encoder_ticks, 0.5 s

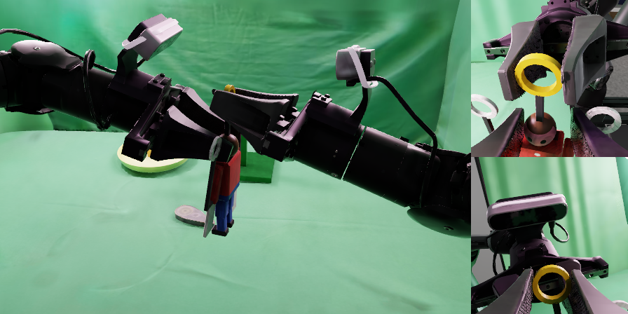R joints 38 52 -25 -46 -52 54, 134 -34 354, 25 94 25, 96 -20 -22, 28. L joints -40 69 -57 -75 51 81, 130 -23 312, -2 -94 -33, -100 1 3, 37. Camera -273 -99 511, 87 14 -47, 16 -99 0
2476,2640,1766,1523,1455,2664,28,1595,2832,1397,1193,2626,2968,37

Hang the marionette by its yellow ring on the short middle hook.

2476,2642,1764,1520,1458,2668,23,1596,2833,1399,1192,2613,2974,18
